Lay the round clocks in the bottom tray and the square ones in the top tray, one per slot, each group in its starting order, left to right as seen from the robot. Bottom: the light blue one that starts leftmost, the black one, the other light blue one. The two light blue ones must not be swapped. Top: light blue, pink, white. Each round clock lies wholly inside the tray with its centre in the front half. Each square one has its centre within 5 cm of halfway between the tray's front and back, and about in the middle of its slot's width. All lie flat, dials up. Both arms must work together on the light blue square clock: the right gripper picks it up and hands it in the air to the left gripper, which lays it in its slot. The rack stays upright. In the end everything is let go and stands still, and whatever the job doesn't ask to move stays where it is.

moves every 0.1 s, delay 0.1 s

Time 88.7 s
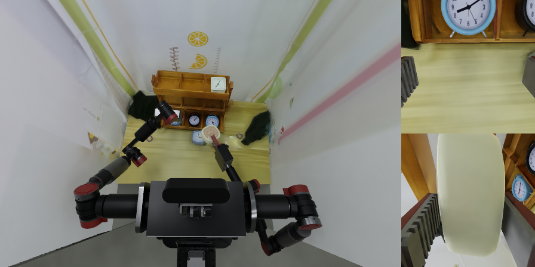C572 R519742325459520589502598479038e580748198 L461773361502599516599500490070e417732304

R494452531498494502490
R493451531499493501490
R491452532499493501490
R488454533498493502490
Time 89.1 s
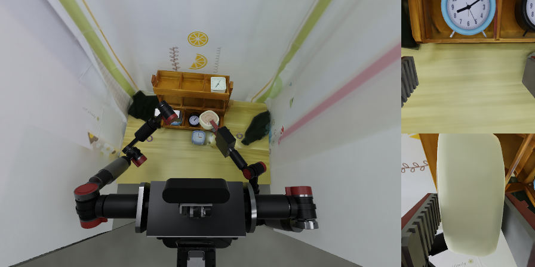C572 R517723339450522584503597476038e567755227 L461773361502599516599500490070e417732304

R486457532498492501490
R484455534499492501490
R483457535499492502490
R482460535499492501490
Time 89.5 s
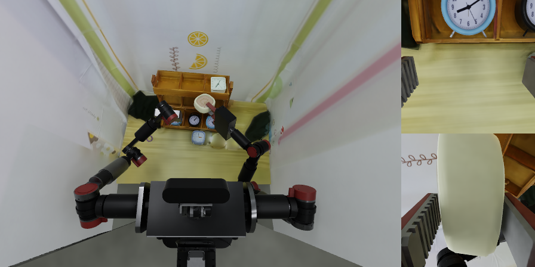C572 R511705353441524577505596474038e553748259 L461773361502599516599500490070e417732304

R480463535498492500490
R489478520499495500490
R497492505e505497511
Re505503502
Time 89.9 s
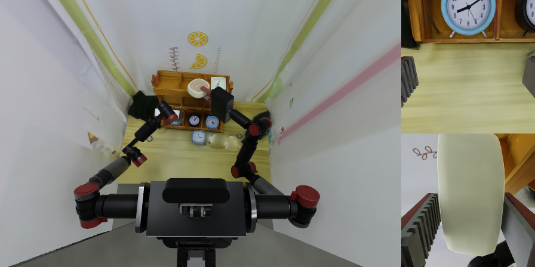C572 R505693364434525571507596472038e550737279 L461773361502599516599500490070e417732304

hold
hold
hold
R499502504499501501490e500499501
R497508515494503501490e498494505
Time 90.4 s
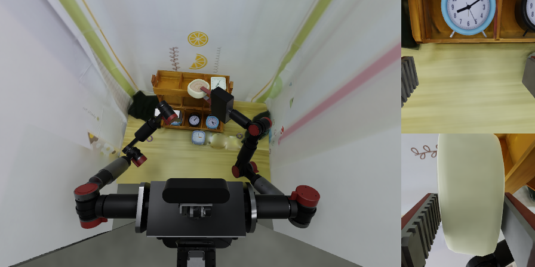C572 R505694365434525571506596472038e551737280 L461773361502599516599500490070e417732304

R493515527489505500490e495487513
R489520535486506499490e493481517
R486524537485507498490e491477519
R485525534485508497490e491475518
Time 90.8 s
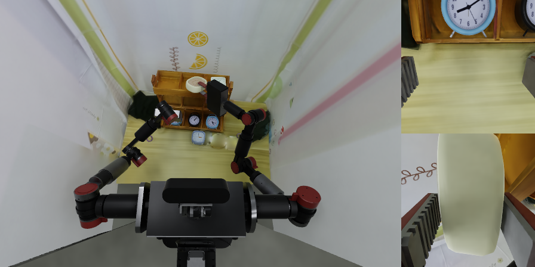C572 R502702377440538570504589455038e549732285 L461773361502599516599500490070e417732304

R485524529486507495490e492474517
R486521522488506495490e493476515
R489515515491505496490e494481510
R494510508495503497490e496489505
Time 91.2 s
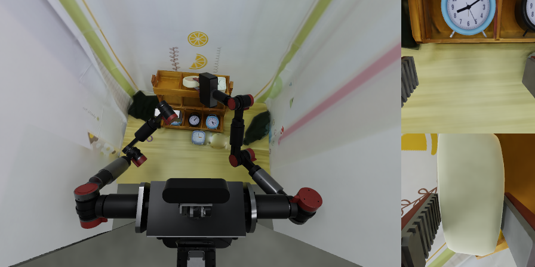C572 R496712388450556567504578438038e546722291 L461773361502599516599500490070e417732304

R498502503e499496502
hold
hold
hold
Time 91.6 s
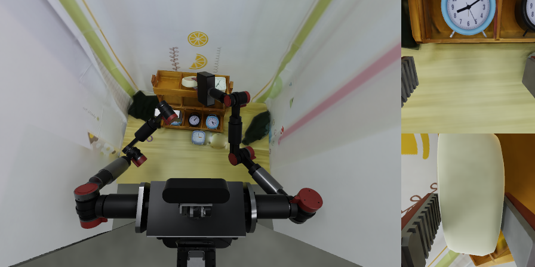C572 R495714389452558566504576435038e545720292 L461773361502599516599500490070e417732304

hold
R500499501500500500514
R500498502500500500506
R500497502500500500507
R500497502
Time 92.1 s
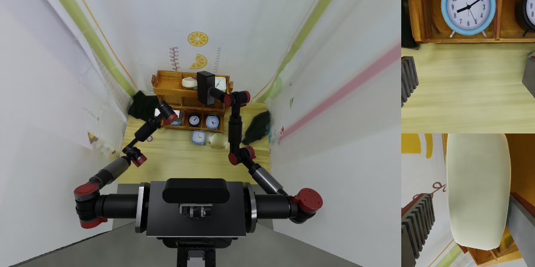C572 R495713390452558566504576435046e546719293 L461773361502599516599500490070e417732304

R500498502e507500506
Re507502505
R503497497
R505495493
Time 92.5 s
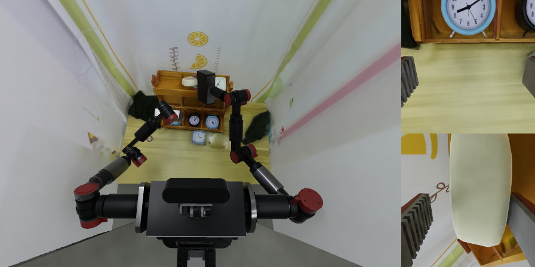C572 R495712390452558566503576435049e547719294 L461773361502599516599500490070e417732304

R505494493
R506493493
R506493492
R506494492e506502504
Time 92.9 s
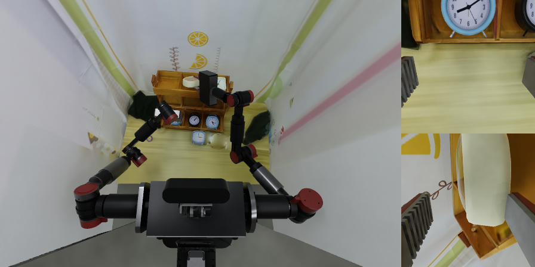C572 R498709387452558566503576435049e547719294 L461773361502599516599500490070e417732304

R508489491e507500506
R510484490
R514474488500500500521
R517465486500500500521
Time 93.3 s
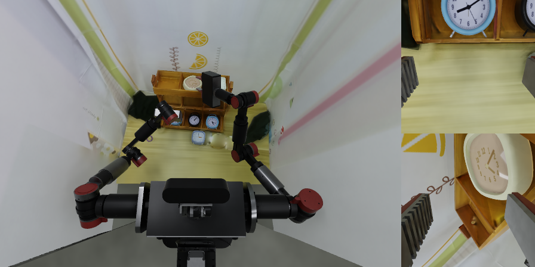C572 R501703382452558566504576435053e549719296 L461773361502599516599500490070e417732304

R510478492501500500512
R503494498
hold
hold
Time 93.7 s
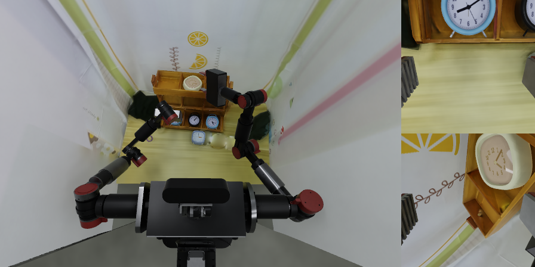C572 R505696380452558566503577436069e549715298 L461773361502599516599500490070e417732304

hold
R499508498500500498500e500505497
R495528493502499495500e501521487
R488549483505498491500e501539473
R481560471506496489500e501548461
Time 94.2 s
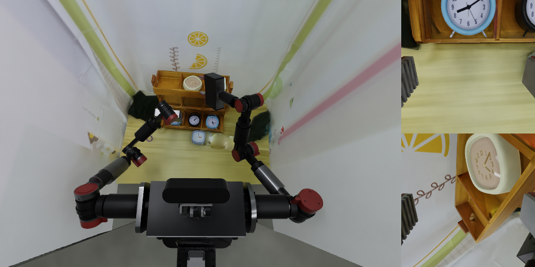C572 R503704377455558567508578438069e549721294 L461773361502599516599500490070e417732304

R476558462506494490500e502545456
R476548461504494492500e502536459
R483530472502495495500e501521472
R494510489e500508488
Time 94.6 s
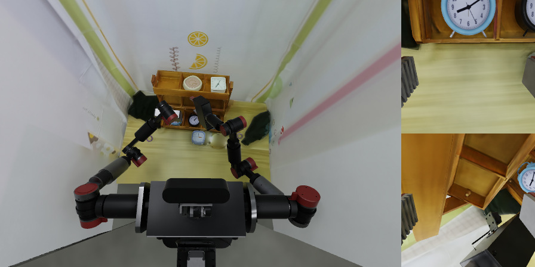C572 R494725363457559568524580445069e550737279 L461773361502599516599500490070e417732304

R499502498
hold
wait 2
R501504501e502503498
R503518504e507510492
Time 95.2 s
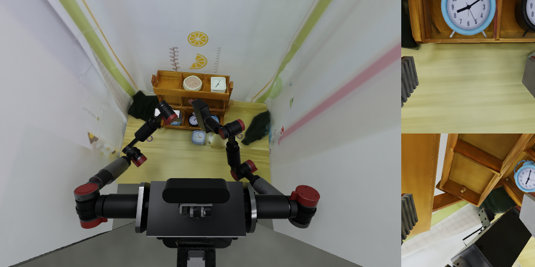C572 R493727361457559568525581446069e550740276 L461773361502599516599500490070e417732304

R506536507501501499500e514519483
R509553506e521526475
R510565501501501498500e525528467
R512576493501500497500e529529459
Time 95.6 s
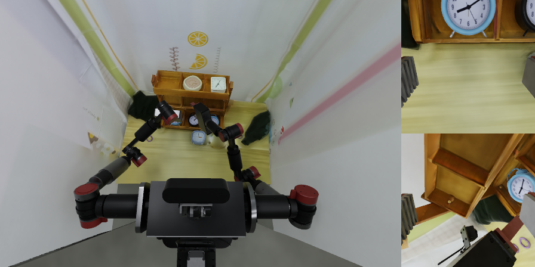C572 R496743364458558570525581448069e556747268 L461773361502599516599500490070e417732304

R512577483501499498500e531526454
R513578475500499498500e532522452
R512571469500498498500e529516453
R511560467e526511458
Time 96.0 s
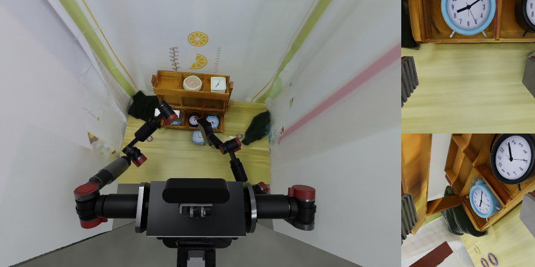C572 R500774356459558571528582449069e568757250 L461773361502599516599500490070e417732304

R508544471499498499500e519506468
R505527481e512503480
R502510492e505501492
R501502498
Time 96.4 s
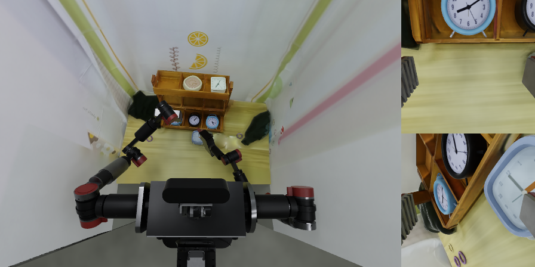C572 R503791346458559569530581449069e575760238 L461773361502599516599500490070e417732304

hold
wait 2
R497502505
R494504510
R493505511
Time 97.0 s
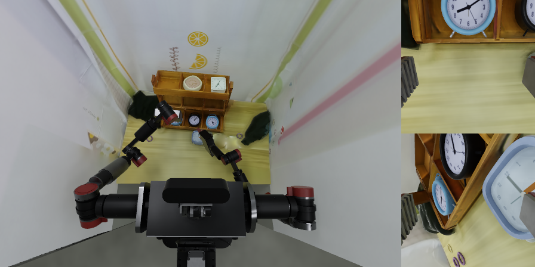C572 R503792347458559569531581449069e575760239 L461773361502599516599500490070e417732304

R493504511
R494503509
R494503509
R493505510
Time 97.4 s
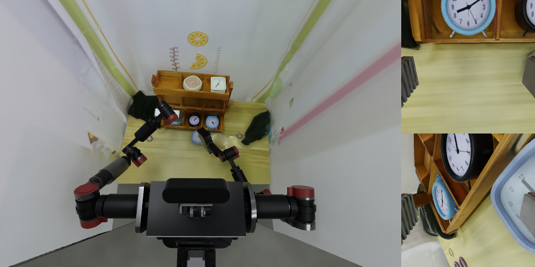C572 R500793351458559569531581449069e573759243 L461773361502599516599500490070e417732304

R492505511
R492505511
R494503509
R498504504
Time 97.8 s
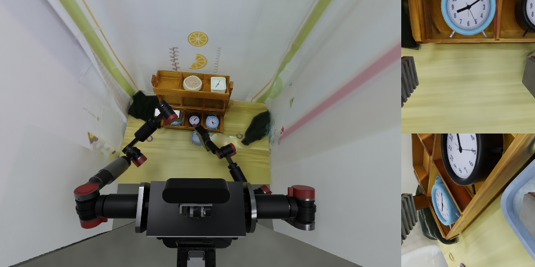C572 R497796356458559569531581449069e571758247 L461773361502599516599500490070e417732304

R500507501
R500507498
R501506496
R503504492
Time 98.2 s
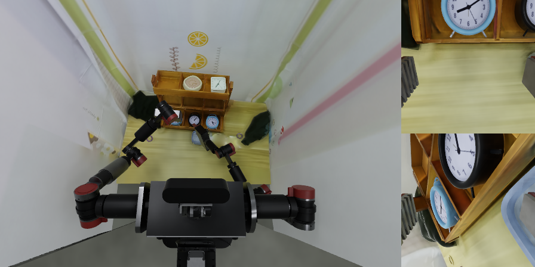C572 R496797356458558569530581450069e571758247 L461773361502599516599500490070e417732304

R505502488500501500500
R506502486
R505501486500502500500
R505501486
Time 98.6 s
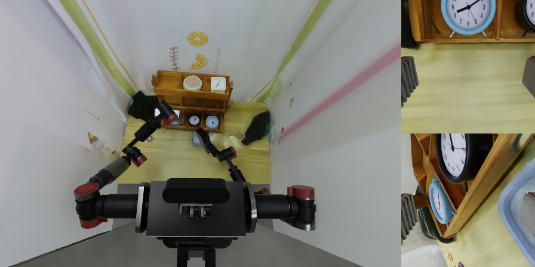C572 R498797352459558571529582450069e572759243 L461773361502599516599500490070e417732304

R506502485
R506502486499501500500
R503502492
R504502491500501500500
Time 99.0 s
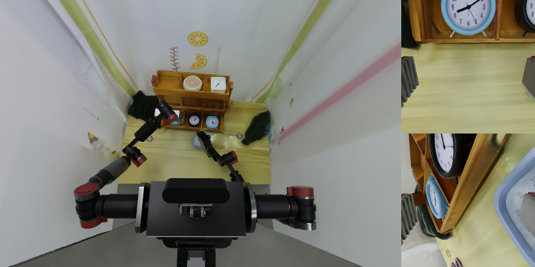C572 R500797347460558571528582450069e573759236 L461773361502599516599500490070e417732304

R505501488500502500500
R505502485
R505502486
R506502486500501500500
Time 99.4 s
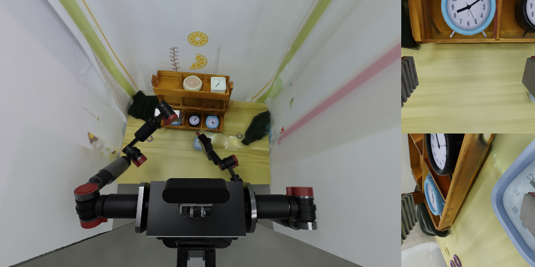C572 R502797342461557572527582449069e573759230 L461773361502599516599500490070e417732304

R506502486500502499500
R505502486
R503501491
R504502490499501500500
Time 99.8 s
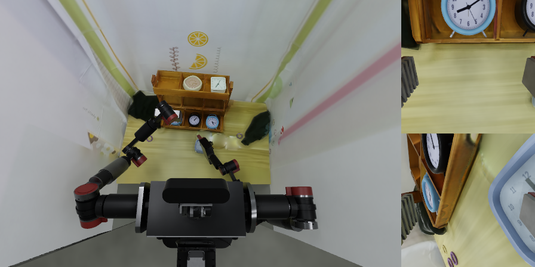C572 R504797337462557573526582449069e573758224 L461773361502599516599500490070e417732304

R505502487
R505501486499502500500
R506502486
R506502486
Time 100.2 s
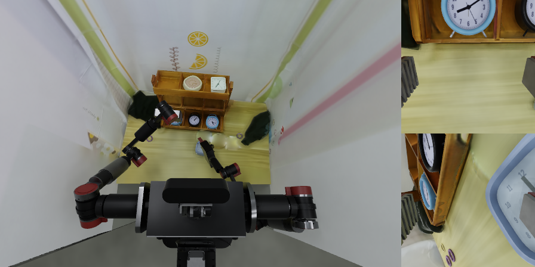C572 R505797332464558573525582448069e574756219 L461773361502599516599500490070e417732304

R506502486500501500500
R505501486500502500500
R503501490
R503502491
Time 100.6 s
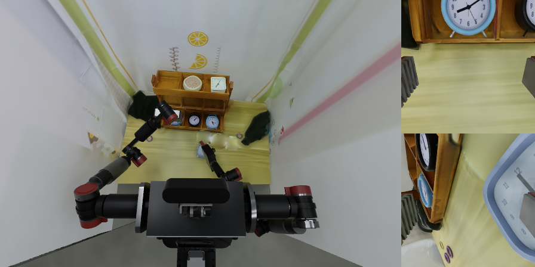C572 R507797327465557574524582448069e574755212 L461773361502599516599500490070e417732304

R505502488500501500500
R506502486
R506502485499502500500
R506502486
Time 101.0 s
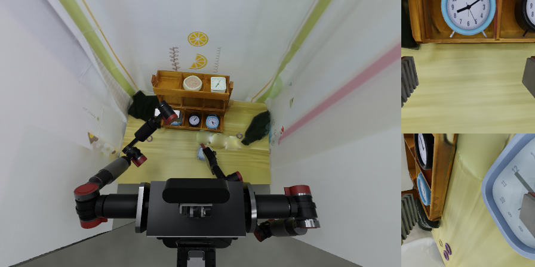C572 R509797322466557575523582448069e575753207 L461773361502599516599500490070e417732304

R505502486
R505501486500501499500
R504501491
R504502490499501500500
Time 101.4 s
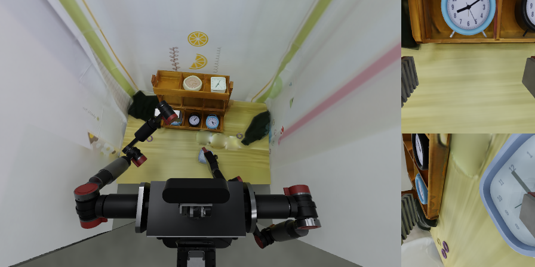C572 R511797317467557575523582447069e575750201 L461773361502599516599500490070e417732304

R505501488499502500500
R505502486
R505502485500501500500
R506501486500502500500
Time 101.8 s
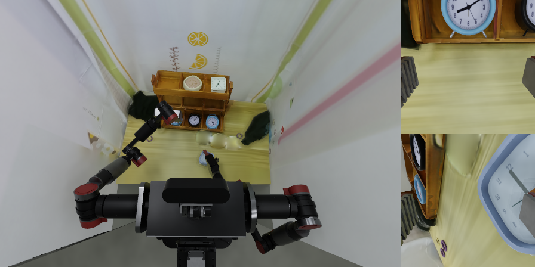C572 R513797312469557576522582447069e575747196 L461773361502599516599500490070e417732304

R506502486
R505502486
R503502491
R504501490499501500500
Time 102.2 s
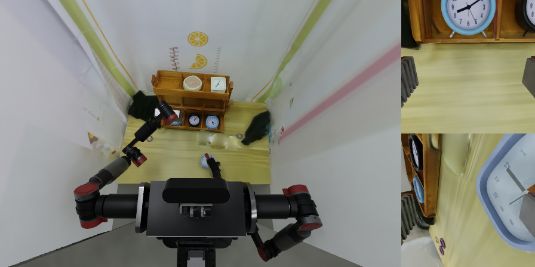C572 R515797307470557576521582447069e576742190 L461773361502599516599500490070e417732304

R505501488499502500500
R506502486
R506502486500502500500
R505502486
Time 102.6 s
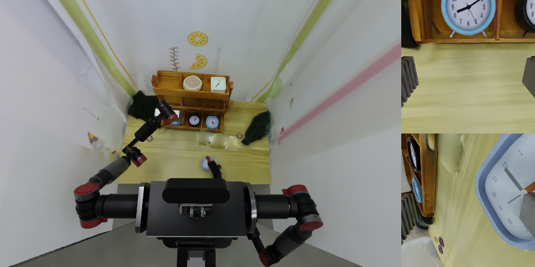C572 R517797302472557577519582446069e576739186 L461773361502599516599500490070e417732304

R505502485
R506502485499501500500
R504501490
R504502490499501499500
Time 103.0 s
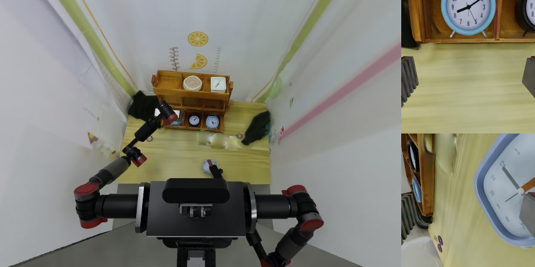C572 R519797297473557577518582446069e575733181 L461773361502599516599500490070e417732304

R505501488500502500500
R505501486
R505502486499501500500
R505501487
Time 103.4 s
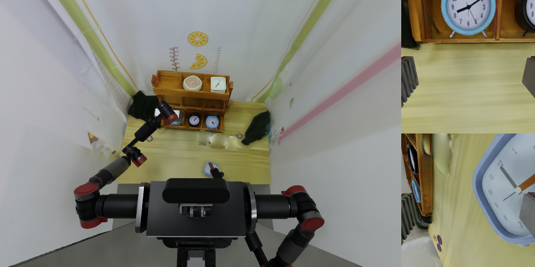C572 R520797292474557578517582446069e574728177 L461773361502599516599500490070e417732304

R505501488499502499500
R505502489e492485492
R503501490
R502501493
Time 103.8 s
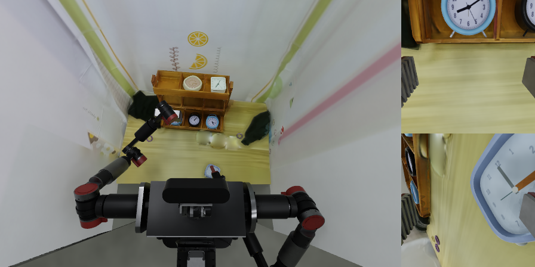C572 R522797288476558578517582445069e572722174 L461773361502599516599500490070e417732304

R501500497
R501498499
R502485494
R503472490
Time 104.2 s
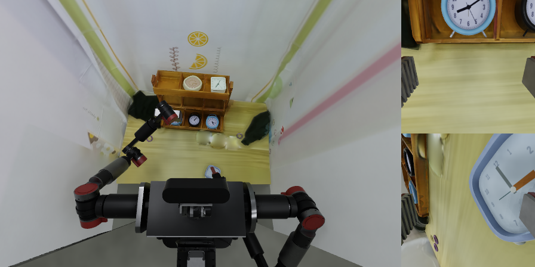C572 R523796286477559577517581444069e572720172 L461773361502599516599500490070e417732304

R502482493
R501497497
hold
hold
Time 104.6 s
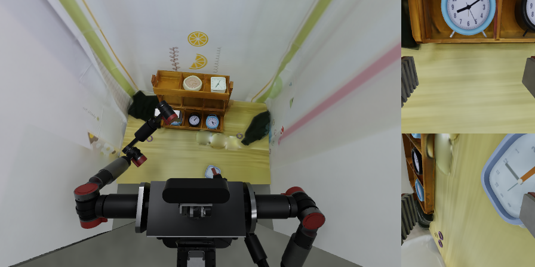C572 R524790283476559578517581444069e573716170 L461773361502599516599500490070e417732304

hold
R499502505
R498505511
R498505513
R498505513
R498504508
